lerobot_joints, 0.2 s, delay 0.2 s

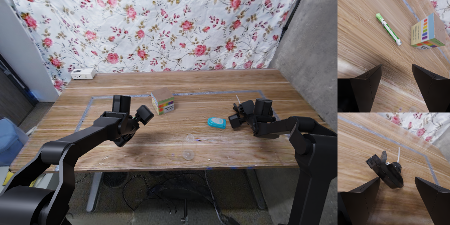R joints -11 127 70 28 0 -27, 561 -356 40, 86 -16 -49, 6 -92 40, 64. L joints -9 101 64 -12 5 -47, 449 167 97, 63 -19 -76, 41 -74 52, 55. Camera 7 38 637, 69 0 -72, -3 -100 -2
{"right_j1.pos": -10.8, "right_j2.pos": 126.9, "right_j3.pos": 69.6, "right_j4.pos": 28.1, "right_j5.pos": -0.3, "right_j6.pos": -27.3, "right_grip.pos": 75, "left_j1.pos": -8.6, "left_j2.pos": 100.8, "left_j3.pos": 63.5, "left_j4.pos": -12.2, "left_j5.pos": 5.4, "left_j6.pos": -47.4, "left_grip.pos": 63}

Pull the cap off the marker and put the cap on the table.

{"right_j1.pos": -10.8, "right_j2.pos": 115.3, "right_j3.pos": 58.6, "right_j4.pos": 27.7, "right_j5.pos": -0.3, "right_j6.pos": -27.3, "right_grip.pos": 75, "left_j1.pos": 0.4, "left_j2.pos": 128.4, "left_j3.pos": 107.8, "left_j4.pos": -45.4, "left_j5.pos": 5.7, "left_j6.pos": -69.2, "left_grip.pos": 64}
